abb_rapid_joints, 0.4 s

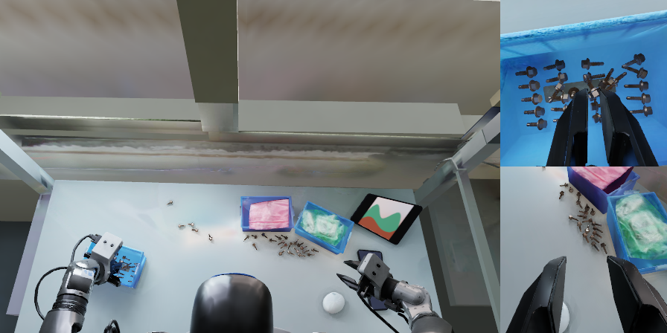R joints 12 -106 44 0 81 -50 47, 188 -246 131, 47 69 -54, 82 -57 -2, 32. L joints 7 85 1 0 -51 43 -31, 211 323 34, 33 -18 -93, -41 -91 3, 9. Camera 1 -7 1031, 45 -1 -89, 1 -100 2
T_ROB_R: MoveAbsJ [12.3,-106.4,44.0,0.1,80.9,-49.8,46.8], vmax, fine, tool0;
T_ROB_R: g_MoveTo 31.7;
T_ROB_L: MoveAbsJ [7.3,85.1,1.5,0.4,-51.0,43.0,-30.5], vmax, fine, tool0;
T_ROB_L: g_MoveTo 8.8;

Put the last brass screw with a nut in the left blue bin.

T_ROB_R: g_MoveTo 31.6;
T_ROB_L: MoveAbsJ [8.0,85.6,2.5,0.2,-51.2,42.9,-30.2], vmax, fine, tool0;
T_ROB_L: g_MoveTo 0.0;
